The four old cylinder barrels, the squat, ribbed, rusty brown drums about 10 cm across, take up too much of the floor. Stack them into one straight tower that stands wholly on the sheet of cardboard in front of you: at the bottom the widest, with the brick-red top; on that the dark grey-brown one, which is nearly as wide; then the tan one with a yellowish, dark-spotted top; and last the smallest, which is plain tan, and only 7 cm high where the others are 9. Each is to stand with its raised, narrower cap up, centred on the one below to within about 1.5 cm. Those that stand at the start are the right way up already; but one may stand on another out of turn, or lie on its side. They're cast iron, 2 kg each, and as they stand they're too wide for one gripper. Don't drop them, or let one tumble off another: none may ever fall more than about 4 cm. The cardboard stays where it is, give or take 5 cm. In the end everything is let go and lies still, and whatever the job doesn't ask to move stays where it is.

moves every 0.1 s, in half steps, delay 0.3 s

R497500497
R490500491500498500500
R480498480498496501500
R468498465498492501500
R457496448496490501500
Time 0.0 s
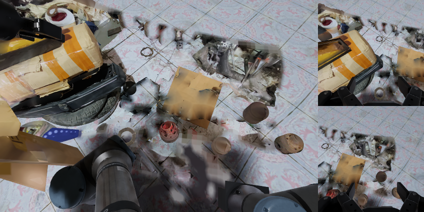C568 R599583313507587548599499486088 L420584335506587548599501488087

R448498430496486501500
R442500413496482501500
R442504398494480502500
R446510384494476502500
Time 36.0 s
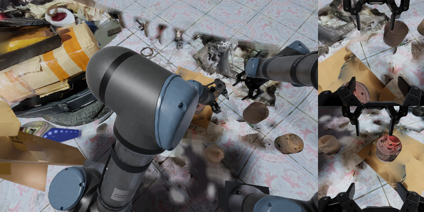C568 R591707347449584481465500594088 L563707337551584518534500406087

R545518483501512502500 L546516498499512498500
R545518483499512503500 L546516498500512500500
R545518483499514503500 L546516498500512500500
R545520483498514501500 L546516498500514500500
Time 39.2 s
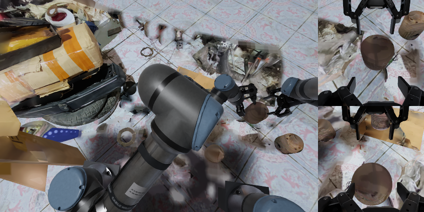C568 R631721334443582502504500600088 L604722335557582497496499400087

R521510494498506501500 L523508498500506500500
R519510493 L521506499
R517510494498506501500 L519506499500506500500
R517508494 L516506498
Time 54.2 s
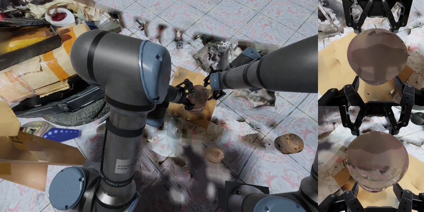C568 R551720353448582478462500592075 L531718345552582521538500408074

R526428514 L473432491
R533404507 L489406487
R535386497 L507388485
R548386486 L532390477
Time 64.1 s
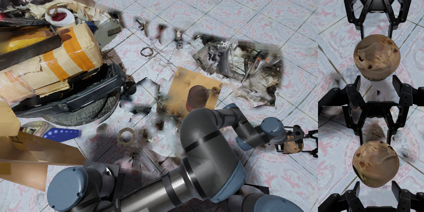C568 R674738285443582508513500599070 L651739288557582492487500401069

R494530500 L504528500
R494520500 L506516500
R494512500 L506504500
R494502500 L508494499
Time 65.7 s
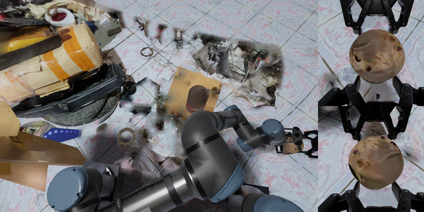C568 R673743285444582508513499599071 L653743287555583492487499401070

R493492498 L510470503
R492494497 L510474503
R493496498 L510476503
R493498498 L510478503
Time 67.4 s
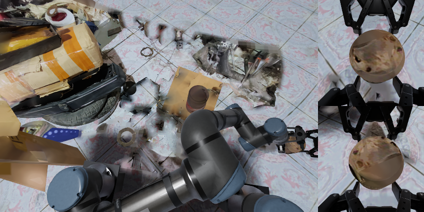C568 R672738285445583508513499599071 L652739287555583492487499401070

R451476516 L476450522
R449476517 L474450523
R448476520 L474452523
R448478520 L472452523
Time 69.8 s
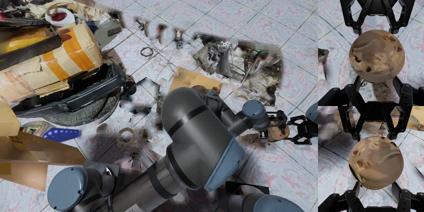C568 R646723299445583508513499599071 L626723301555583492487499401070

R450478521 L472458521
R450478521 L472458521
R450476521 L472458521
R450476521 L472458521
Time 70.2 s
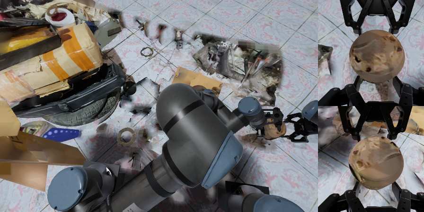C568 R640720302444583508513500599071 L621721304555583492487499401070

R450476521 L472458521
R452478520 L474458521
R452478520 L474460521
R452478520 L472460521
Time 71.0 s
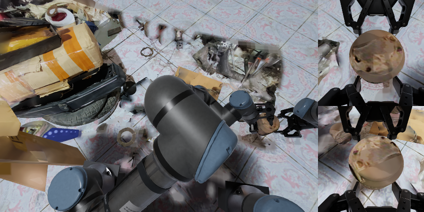C568 R631715307444583508513500599071 L611716309555583492487499401070

R450476521 L472460521
R452476520 L471460519
R452476520 L471460519
R450476521 L471460519
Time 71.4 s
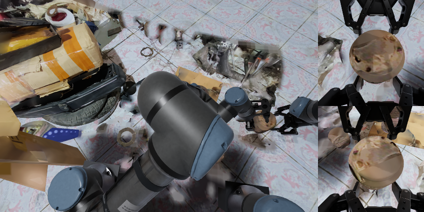C568 R626712309445583508513500599071 L606713311555583492487499401070

R450476521 L471462519
R450476521 L471462519
R450476521 L471462519
R450476521 L469462520
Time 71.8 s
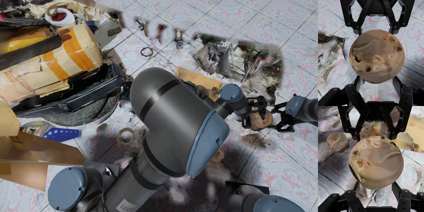C568 R621710312444583508513500599071 L602710314555583492487499401070

R450476521 L469462520
R452476520 L471462519
R452476520 L471462519
R452476520 L471462519
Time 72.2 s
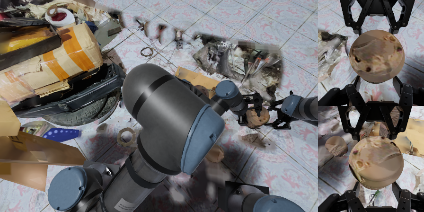C568 R617707314445583508513500599071 L597708316555583492487499401070

R450476521 L471462519
R450476521 L469464520
R450476521 L469464520
R450476521 L469464520
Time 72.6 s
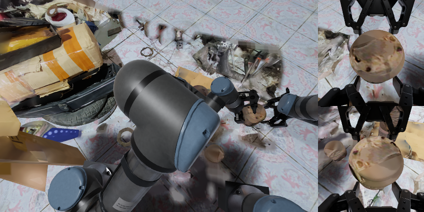C568 R612705316444583508513500599071 L592705319555583492487499401070

R450476521 L469464520
R452476520 L471464519
R452476520 L471464519
R452476520 L471464519
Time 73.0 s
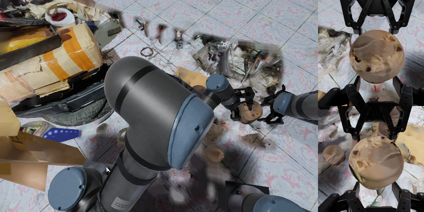C568 R607703319445583508514500599071 L588703321555583492487499401070

R450474521 L469464520
R450474521 L469464520
R450474521 L468464518
R450474521 L468464518
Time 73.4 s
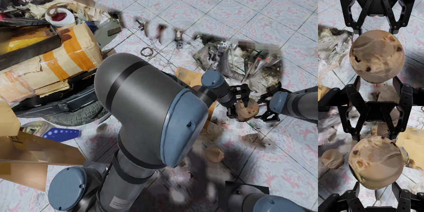C568 R603700321445583508514500599071 L583700324555583492487499401070

R450474521 L468464518
R450476521 L468464518
R451476523 L469466520
R451476523 L469466520
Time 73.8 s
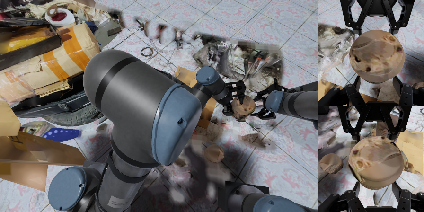C568 R598698324445583508514500599071 L578698326555583492487499401070

R451478523 L469468520
R451478523 L468468518
R450478521 L468468518
R450476521 L468468518
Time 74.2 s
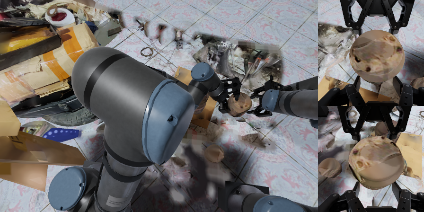C568 R593695326444583508514500599071 L573695329555583492487499401070

R449476523 L468468518
R451476523 L468470518
R449478523 L468472518
R449480523 L467474521
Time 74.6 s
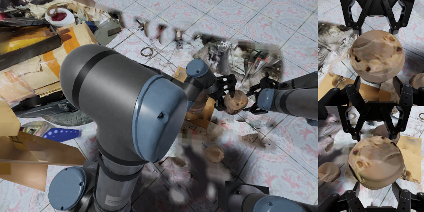C568 R588693329444583508514500599071 L569693331555583492487499401070

R447482524 L467476521
R447484524 L465476522
R447484524 L465478522
R447484524 L465478522
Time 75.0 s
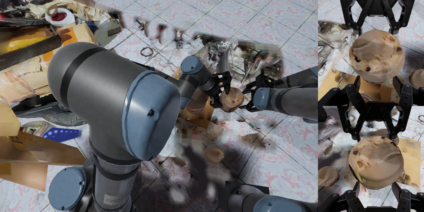C568 R583691331445583508514500599071 L564691334556583492487499401070

R447484524 L465478522
R447484524 L467478521
R447486524 L465480522
R447488524 L465482520
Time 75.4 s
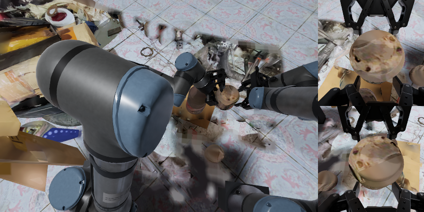C568 R579690333445583508514500599071 L559690336556583492487499401070

R445490525 L465484520
R445492525 L465486520
R445494525 L465486520
R445494525 L465486520
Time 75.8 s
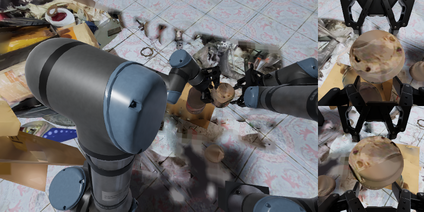C568 R574689336444583508514500599071 L554689339556583492487499401070

R445494525 L465486520
R447494524 L465486520
R447494524 L465488520
R447496524 L465488522
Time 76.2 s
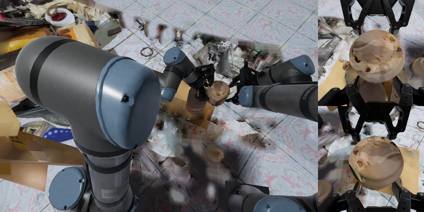C568 R567689339444583508514500599071 L548689342556583492487499401070

R448496526 L465490522
R448498526 L465490522
R447498524 L465490520
R447498524 L465490520
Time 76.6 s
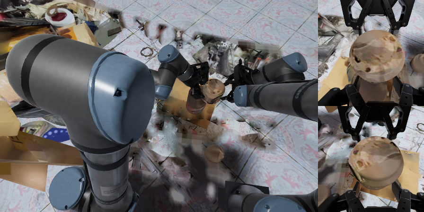C568 R562689342444583508514500599071 L543689345556583492487499401070

R447498524 L465492520
R447498524 L467492519
R449502523 L468496518
R451508523 L468502518
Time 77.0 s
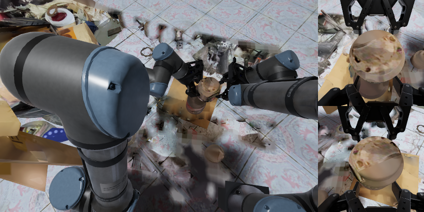C568 R557689345444583508514500599071 L537689347556583492487499401070

R460514517 L479508512
R469518514 L488512509
R479520508 L497516503
R485522506 L503518501
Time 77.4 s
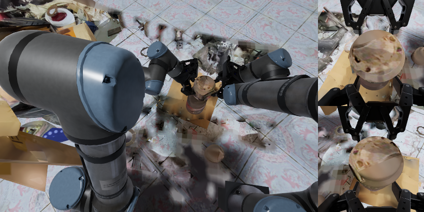C568 R552690347444583508514500599071 L533690350556583493487500401070

R489520504 L506516498
R488518502 L507514497
R493514503 L507510497
R494510502 L506508498
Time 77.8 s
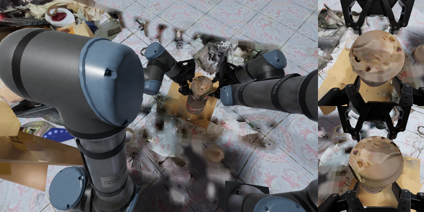C568 R551693348444583508514500599071 L531693351556583493487500401070

R496508501 L506506498
R496506501 L504504499
R504504500501498502517 L496502500499500498517
R512504498501498502517 L489502500499500498517
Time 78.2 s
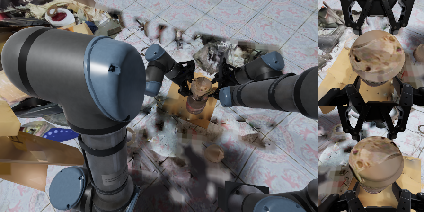C568 R550695348444583508514500599071 L531694351556583493487500401070

R518490497501498502517 L482488503499500498517
R525478497501500502518 L477476502499500498518
R528456494498500501511 L474454504500500500506
R528434496 L471432502
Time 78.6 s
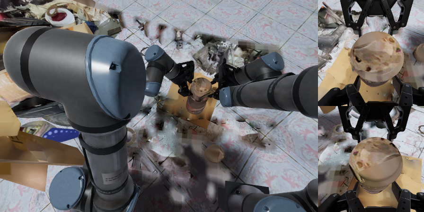C568 R551695348444582508513500599074 L531695351556582492487500401075

R526408484 L479408491
R524392472 L489390476
R521392454 L502390454
R520400435 L511398438
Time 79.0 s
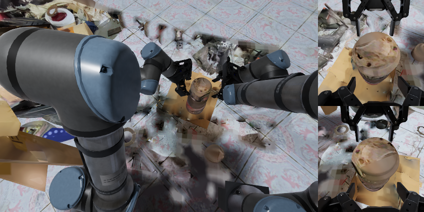C568 R554689347443582507513500599088 L527689351557582492487499401087

R518416429 L518412429
R517428425 L519426426
R516442430 L521438430
R514450435 L518446435
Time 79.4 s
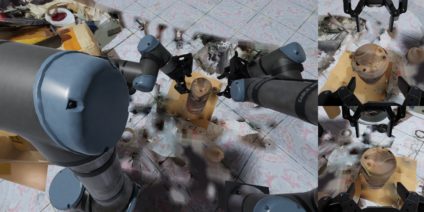C568 R557677342443582507513500599088 L528677346557582492487500401087

R510462447 L516458447
R508472459 L512470459
R505482473 L509480473
R502492482 L506488483
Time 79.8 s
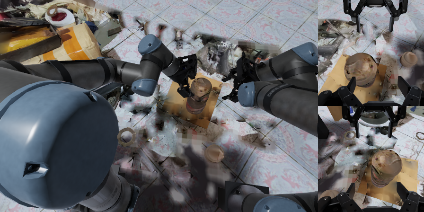C568 R559670334443582507513500599088 L530670338557582492487500401087

R500498489 L505494490
R498502494 L502498495
R500500500 L500500500
R500500500 L500500500
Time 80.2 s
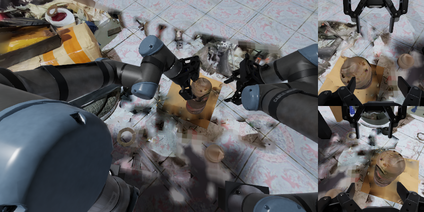C568 R559668331443582507513500599088 L531667335557582492487500401087

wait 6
R502508493500496500500 L502508493500498500500
R502516489500494500500 L504516483500494500500
R504524482500490500500 L508524476500490500500
R504530477500490500500 L510528469500488500500
R505534474500488500500 L511532466498488501500
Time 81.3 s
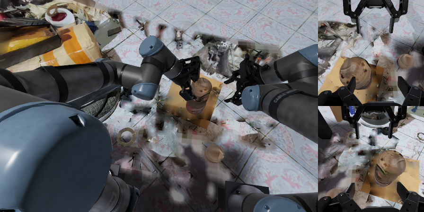C568 R559668330443582507512500599088 L531668334557582493487500401087

R505534473500488500500 L510534464498488501500
R507534472500488500500 L512534463498488501500
R505534474500488500500 L510534464500488500500
R505534474500488500500 L510534464500488500500
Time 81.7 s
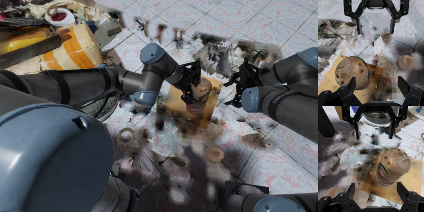C568 R560671328443582504508500600088 L533671330557582495492500400087

R505534474500486500500 L510534464500488500500
R505534474500486500500 L509534462500488500500
R507534472500486500500 L511534462500488500500
R507534472500488500500 L511534462500486500500
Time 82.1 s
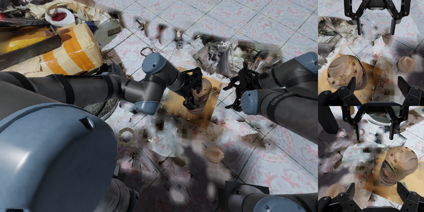C568 R560675325443582501503500600088 L534675326557582498497500400087

R507534472500488500500 L511534462500486500500
R507534472500488500500 L510534464498486501500
R505534474500488500500 L510534464498488501500
R505534474500488500500 L510534464498488501500
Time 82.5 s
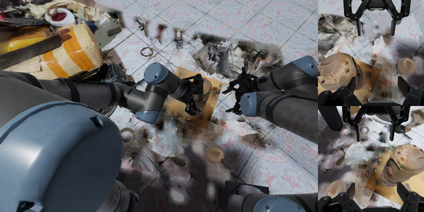C568 R561679322443582498497500600088 L535679322557582502503500400087

R505534474500486500500 L510534464500488500500
R505534473500486500500 L510534464500488500500
R507534472500486500500 L510534464500488500500
R507536472500488500500 L510534464500488500500
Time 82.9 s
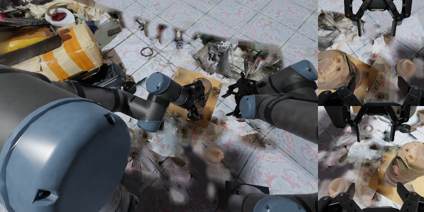C568 R561683319443582495492500600088 L536682318557582504508500400087

R507536472498488501500 L511536462500488500500
R507536472500488500500 L511536462500486500500
R507534474500488500500 L510534464500488500500
R507534474499488498500 L510534464498488501500
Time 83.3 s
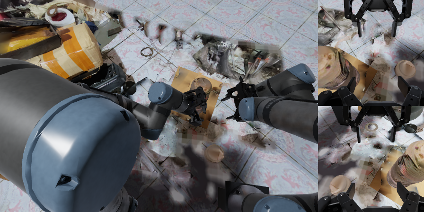C568 R562686316443582492487500599088 L538686314557582508513500401087

R507534474499486498500 L510534464498488501500
R507534474499486498500 L510534464498488501500
R507534472500486500500 L509534462500486500500
R507534472500486500500 L509534462500486500500
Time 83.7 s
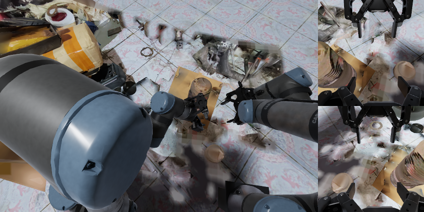C568 R563690313444582489482500598088 L539690309556582511518500402087

R507534472500488500500 L509534462500486500500
R507534472500488500500 L511534462500488500500
R505534474500488500500 L510534464500488500500
R505534474500488500500 L510534464500488500500
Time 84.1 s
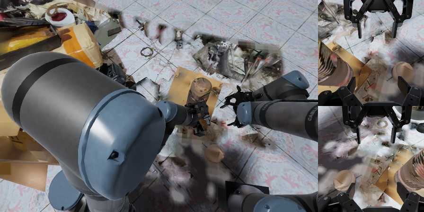C568 R563694310444582486476500597088 L540694305555582514524500403087

R505534474500488500500 L510534464500488500500
R507534472500486500500 L510534464500488500500
R507534472500486500500 L509536462498488501500
R507534472500486500500 L509536462498486501500
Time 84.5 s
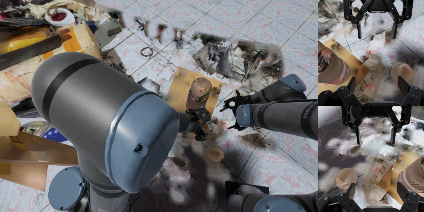C568 R564698307445582483471500596088 L541698301555582517529500404087

R507534472500486500500 L509536462498486501500
R507534472500488500500 L509534462500486500500
R507534474499488498500 L510534464500488500500
R507534474499488498500 L510534464500488500500
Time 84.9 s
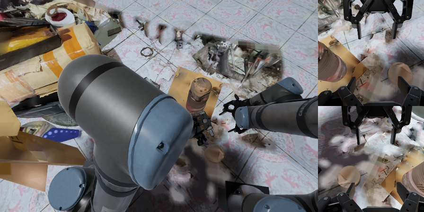C568 R565702304446582480466500594088 L543702297554582519534500406087

R505534474499488498500 L510534464500488500500
R505534473500486500500 L510534464500488500500
R505534473500486500500 L510534464500488500500
R507534472500486500500 L512534463500488500500
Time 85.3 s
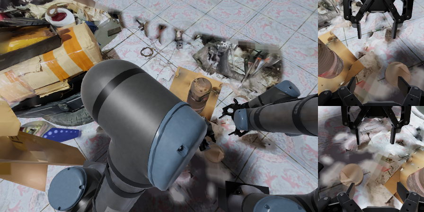C568 R565706301447582478461500592088 L544706292553582522539500408087

R507534472500486500500 L512534463500488500500
R507534472500486500500 L512534463500486500500
R505534474500488500500 L511534466500488500500
R505534474500488500500 L511534466500486500500
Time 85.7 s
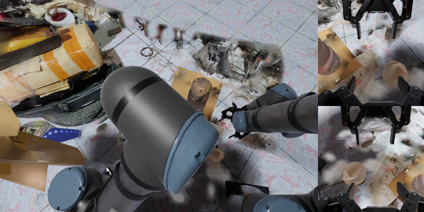C568 R566710298449582475456500590088 L545709288551582525544500410087

R505534474500488500500 L511534466500488500500
R507534472500486500500 L510534464500488500500
R507534472500486500500 L510534464500488500500
R507534472500486500500 L510534464500488500500
